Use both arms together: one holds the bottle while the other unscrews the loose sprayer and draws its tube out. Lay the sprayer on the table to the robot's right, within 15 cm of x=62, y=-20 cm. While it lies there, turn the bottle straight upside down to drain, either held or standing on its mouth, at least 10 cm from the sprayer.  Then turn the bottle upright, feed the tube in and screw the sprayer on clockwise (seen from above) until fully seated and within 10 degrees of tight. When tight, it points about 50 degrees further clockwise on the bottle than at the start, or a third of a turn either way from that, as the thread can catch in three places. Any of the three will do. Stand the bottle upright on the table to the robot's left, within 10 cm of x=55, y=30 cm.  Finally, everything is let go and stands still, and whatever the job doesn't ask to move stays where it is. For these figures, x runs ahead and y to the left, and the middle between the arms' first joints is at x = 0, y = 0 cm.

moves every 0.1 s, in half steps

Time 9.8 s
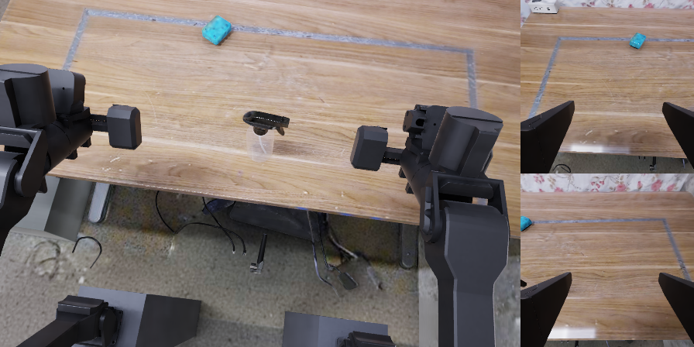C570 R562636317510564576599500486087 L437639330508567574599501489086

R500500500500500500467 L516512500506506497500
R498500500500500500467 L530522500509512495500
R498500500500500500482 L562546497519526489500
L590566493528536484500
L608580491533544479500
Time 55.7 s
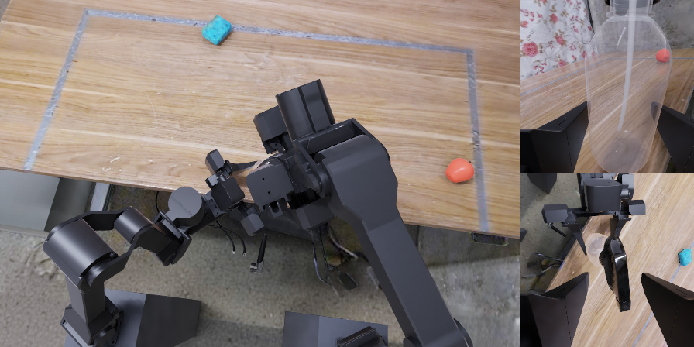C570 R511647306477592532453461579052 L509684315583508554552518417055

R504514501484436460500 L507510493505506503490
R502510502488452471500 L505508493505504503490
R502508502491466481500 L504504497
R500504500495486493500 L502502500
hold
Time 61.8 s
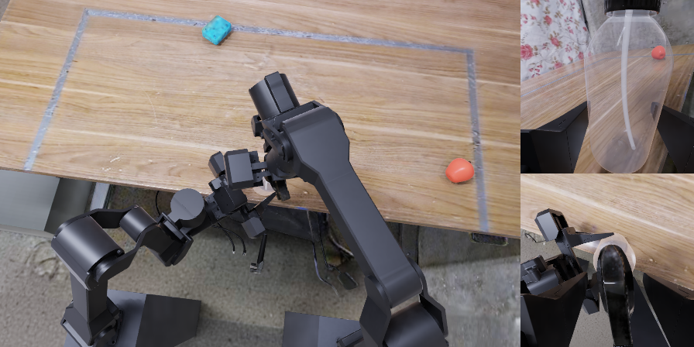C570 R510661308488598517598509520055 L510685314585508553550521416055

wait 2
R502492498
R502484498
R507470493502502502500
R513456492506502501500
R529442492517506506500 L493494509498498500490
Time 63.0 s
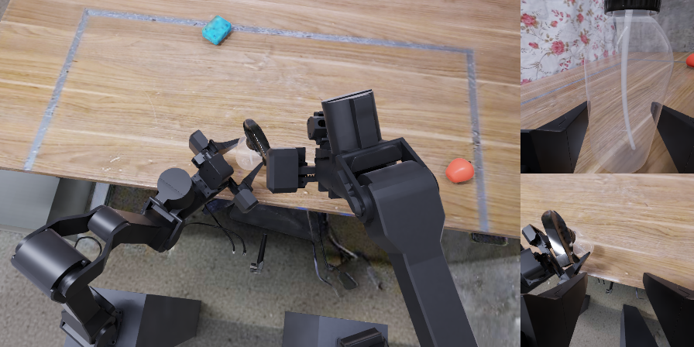C570 R526641306484585550599513509055 L499676329572508568567515427055

R526482496517508504500 L415448597492458489490
R514494498506504501500 L406462596492458489490
L400478593494458489490
L394488592496456486490
L386496593496456488490
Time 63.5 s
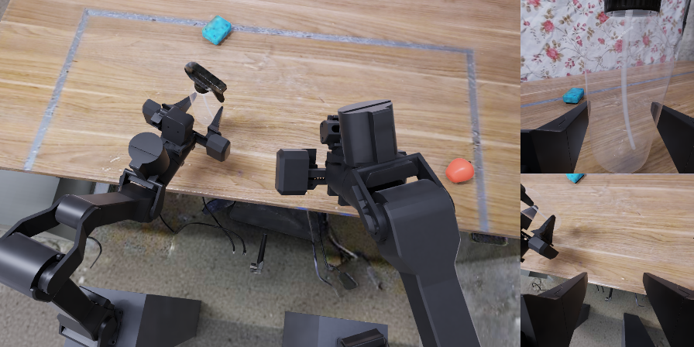C570 R528639306485582555599513507055 L475669353543507590590504457055

L382500595497458490490
L384500593499464494490
L387506589499468496490
L396520579502474500490
L399536573500476500490
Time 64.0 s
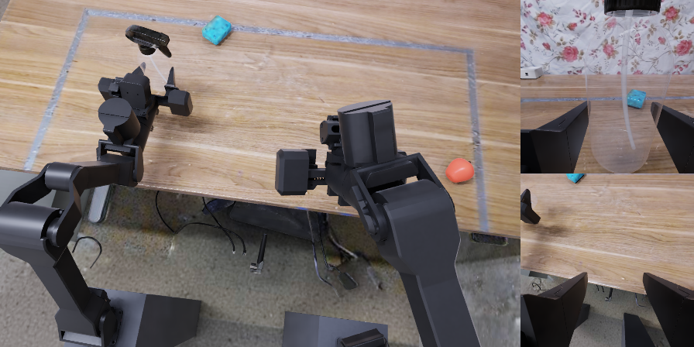C570 R528639306485582555599513507055 L446673375515506599599501485055

L417558554500480500490
L431566542502484500490
L457566522500492500490
L478558513
L491540505
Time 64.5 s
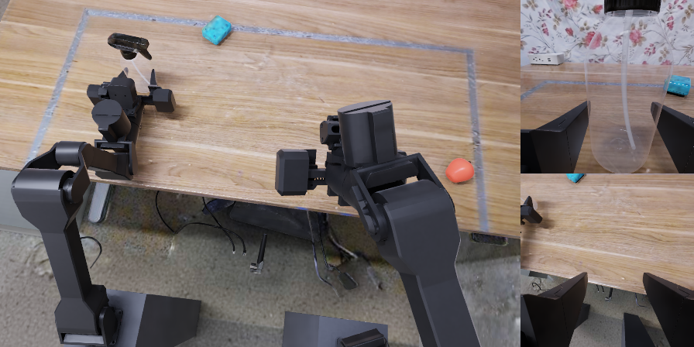C570 R528639306485582555599513507055 L433687382506507600600501494055

L498528502
L502512502
L500506502
hold
hold
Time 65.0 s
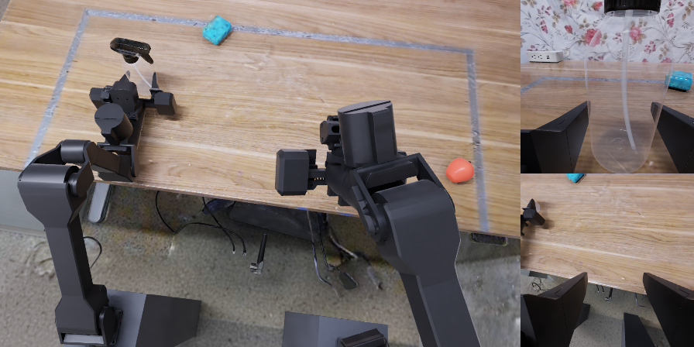C570 R528639306485582555599513507055 L433691382506506600600500494055

hold
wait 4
L500500500500498500532
L500500500500498500532
L500500498500498500529
L498498500502500500508
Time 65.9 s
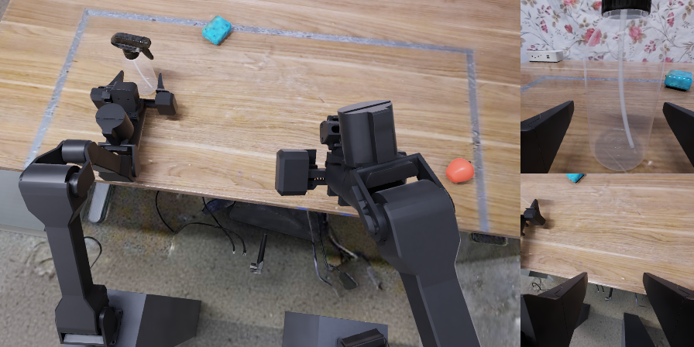C570 R528639306485582555599513507055 L434691382506507600600501494088

hold
hold
hold
hold
L501500496
L501496494
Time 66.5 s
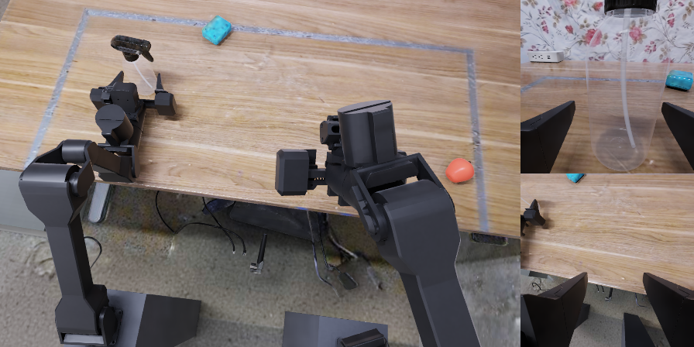C570 R528639306485582555599513507055 L433691382506506600600501494085

L497496480496498501500
L498490470496500501500
L498488454492500499500
L496484444492500499500
L493468438490500501500
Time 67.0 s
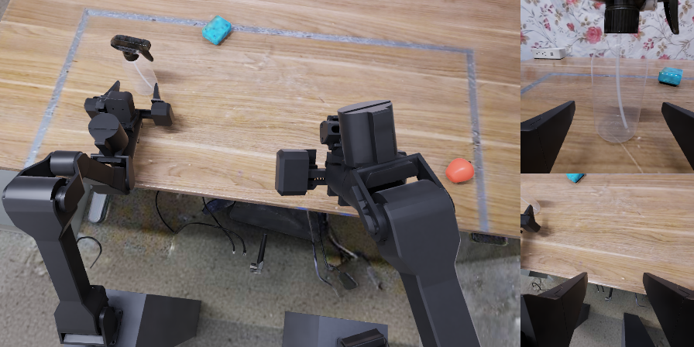C570 R528639306485582555599513507055 L433688372506511599600500494085

L495460438488500502500
L493454438488498502500
L496454440488500500500
L498466456490500499500
L498478470494500501500
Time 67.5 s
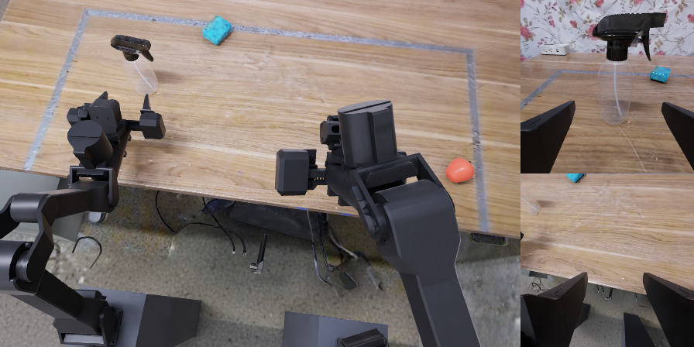C570 R528639306485582555599513507055 L432677358505520598600500494085

L498490486
L499496496
hold
hold
hold
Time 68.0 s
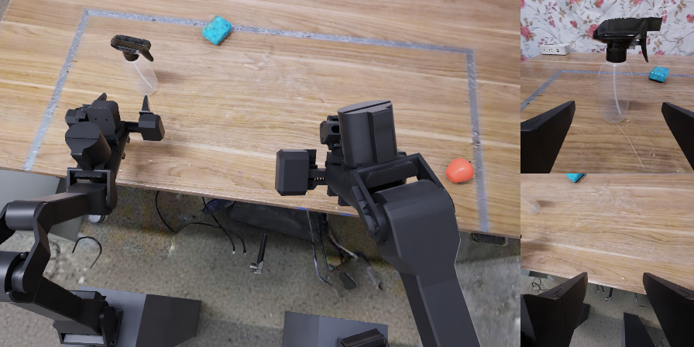C570 R528639306485582555599513507055 L432676357505521598600500494085

hold
hold
hold
hold
hold
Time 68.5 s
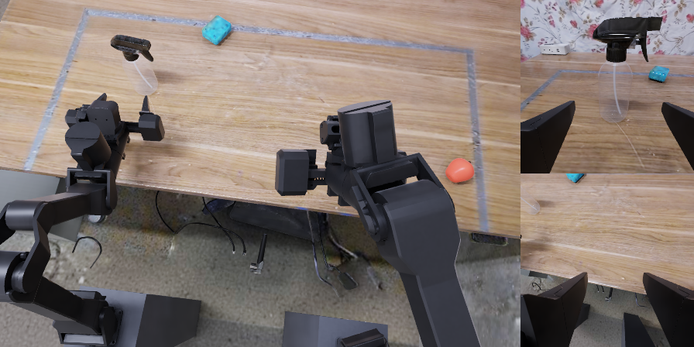C570 R528639306485582555599513507055 L432676357505521598600501494085

hold
hold
hold
hold
hold
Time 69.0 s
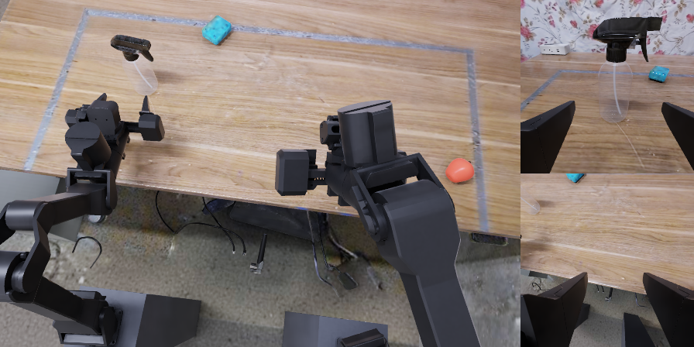C570 R528639306485582555599513507055 L432676357505521598600501494085

done
